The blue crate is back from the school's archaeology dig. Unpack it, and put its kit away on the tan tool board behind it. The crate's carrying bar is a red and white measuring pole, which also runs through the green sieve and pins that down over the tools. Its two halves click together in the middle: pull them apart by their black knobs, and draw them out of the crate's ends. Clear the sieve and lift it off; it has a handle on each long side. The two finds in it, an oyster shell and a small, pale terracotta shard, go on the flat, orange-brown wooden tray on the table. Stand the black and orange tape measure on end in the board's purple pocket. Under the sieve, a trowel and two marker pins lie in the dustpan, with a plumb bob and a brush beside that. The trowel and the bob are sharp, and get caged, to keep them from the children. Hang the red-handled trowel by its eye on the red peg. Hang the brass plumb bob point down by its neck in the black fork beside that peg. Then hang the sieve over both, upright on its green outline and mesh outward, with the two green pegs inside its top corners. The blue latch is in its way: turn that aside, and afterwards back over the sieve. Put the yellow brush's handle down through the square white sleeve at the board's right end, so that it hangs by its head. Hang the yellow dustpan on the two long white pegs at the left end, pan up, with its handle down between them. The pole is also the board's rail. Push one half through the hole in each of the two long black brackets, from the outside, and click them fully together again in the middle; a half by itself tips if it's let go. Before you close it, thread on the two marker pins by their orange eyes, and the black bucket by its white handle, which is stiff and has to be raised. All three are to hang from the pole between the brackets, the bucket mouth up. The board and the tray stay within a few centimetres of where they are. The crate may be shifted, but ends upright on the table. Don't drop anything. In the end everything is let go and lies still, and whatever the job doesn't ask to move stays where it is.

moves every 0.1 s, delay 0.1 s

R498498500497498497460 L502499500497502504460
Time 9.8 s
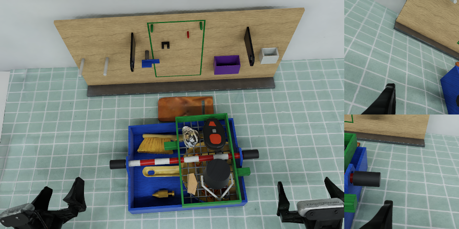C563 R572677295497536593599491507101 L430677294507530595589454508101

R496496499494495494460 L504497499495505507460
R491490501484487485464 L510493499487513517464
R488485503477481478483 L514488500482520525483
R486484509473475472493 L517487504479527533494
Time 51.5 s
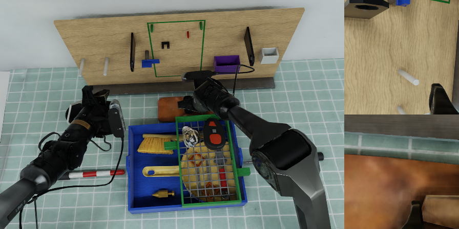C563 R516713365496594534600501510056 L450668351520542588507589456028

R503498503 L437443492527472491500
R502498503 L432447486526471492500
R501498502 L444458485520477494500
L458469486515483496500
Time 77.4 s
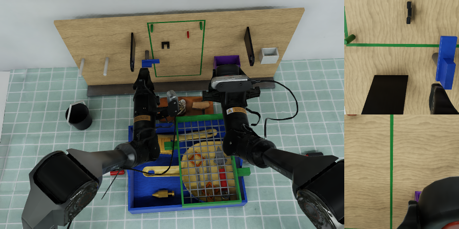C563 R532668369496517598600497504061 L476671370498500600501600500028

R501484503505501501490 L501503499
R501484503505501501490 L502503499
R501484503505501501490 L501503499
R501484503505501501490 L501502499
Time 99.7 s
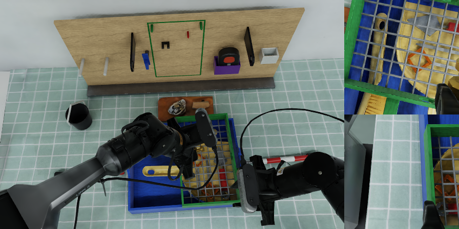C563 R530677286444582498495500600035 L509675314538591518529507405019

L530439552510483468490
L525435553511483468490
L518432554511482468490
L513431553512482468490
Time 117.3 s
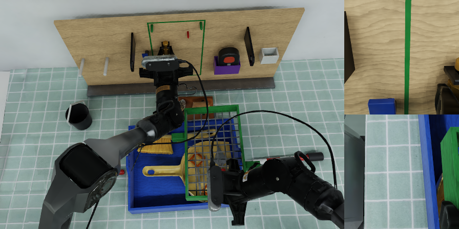C563 R521685288454589499504504600005 L491667387497505600600501503020

R543477548502530502495 L500504500500501500514
R542475544501532504495 L501505500
R535472538499534508495 L502507485
R528468534498535511495 L502508469
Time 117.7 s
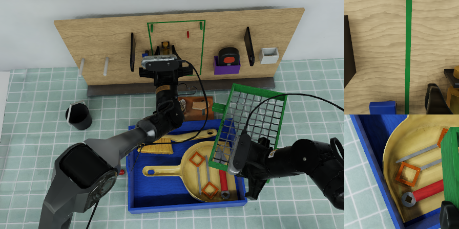C563 R535680303455588514538505592005 L491666387497504600600501503034

R520464531497536516495 L516508464497507503500
R515461530496537519495 L534505464496514506500
R515459529496537521495 L557505468494525513500
R516457528497536522495 L572506470493533519500
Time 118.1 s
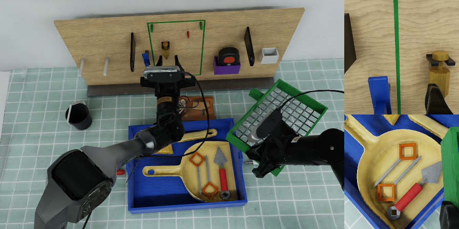C563 R542672313451583527570519569005 L495666378503505600600503497034

R518455527498535523495 L578510466493538524500
R519454526498534524495 L577513460494539527500
R521452524499533525495 L570515454496538528500
R523450522499532526495 L564516449497538529500
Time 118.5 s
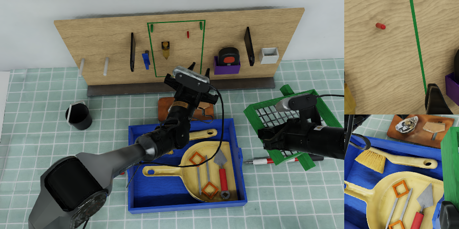C563 R548661321446572544584542534005 L518666368538516591588524459034

R526448520500531527495 L554518446499537531500
R528447518501530527495 L546520443500536532500
R529445516502530528495 L535522442502534533500
R530444514503529529495 L527524442502533534500
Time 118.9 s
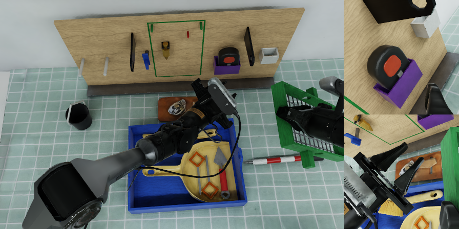C563 R556650328447560560577563505005 L533669354561531573559544432034

R531442512504528530495 L516526444504532534500
R532440509504527530495 L507527446504531535500
R533438505506525531495 L496527449505530536500
R534437501507524531495 L488527453506529537500
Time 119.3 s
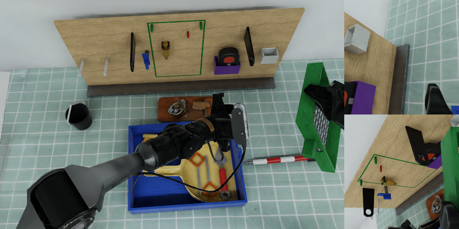C563 R569633333456541579546586481005 L539675335569554548506562422034

R533437497509522531495 L480526458507527538500
R532436494510521531495 L475525461508526538500
R530437490512518530495 L475524463508526538500
R528437487513516529495 L477524463509527539500
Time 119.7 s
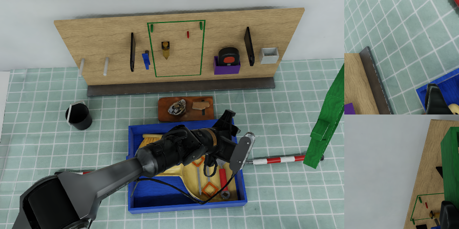C563 R582617334469522592508597479005 L534681323556575535459562433034

R519449487511511521495 L483523462510528540500
R510461489509507515495 L487524461511529541500
R502474492506502507495 L491524461513529541500
R498482494504500503495 L493524461514528542500
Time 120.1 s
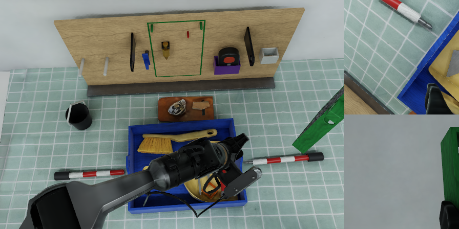C563 R590604332479508598481598488005 L531683312534589531420545460034

R496486495503499500495 L493522468514524538500
R495488496503499499495 L492519474514520534500
R495488496503499499495 L491525488509511523500
R495488496503499499495 L491531498504505514500
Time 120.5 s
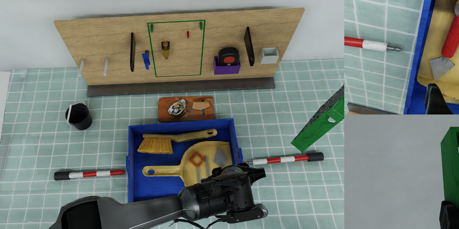C563 R590603331479507598480597489005 L532687302511591539402517490034

R495489496503499499495 L492526502501501508500
R495489496503499499495 L492520501500500506500
R495489496 L492514500500499506500
R496489496 L492513500500499505500
